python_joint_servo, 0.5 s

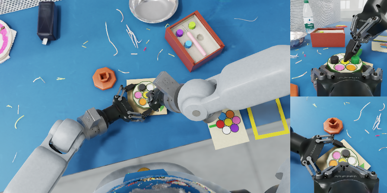R joints 22 53 -106 122 102 -10 38, 354 -41 45, 35 35 -87, 71 -70 0, 0. L joints 78 -58 1 -98 -12 1 28, 359 -45 21, 41 -85 -33, -90 -44 0, 90. Camera 80 2 1021, 27 -4 -96, -13 -99 0
right.servo_j([0.391, 0.931, -1.841, 2.125, 1.774, -0.172, 0.657])
right.gripper.move(0.000)
left.servo_j([1.359, -1.007, 0.021, -1.713, -0.215, 0.011, 0.489])
left.gripper.move(0.090)

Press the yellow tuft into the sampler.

right.servo_j([0.407, 0.925, -1.837, 2.136, 1.791, -0.185, 0.657])
left.servo_j([1.359, -1.005, 0.021, -1.713, -0.215, 0.017, 0.489])
left.gripper.move(0.049)
